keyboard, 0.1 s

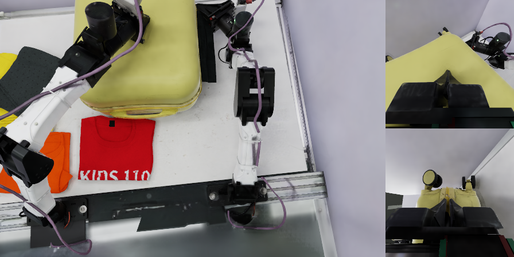R 23 767 582, -61 2 79, 0 100 -2, 8. L -131 631 447, 48 30 82, 86 0 -50, 0. Camera 885, 0 98 20, 100 0 0

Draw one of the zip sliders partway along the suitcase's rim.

R> w1
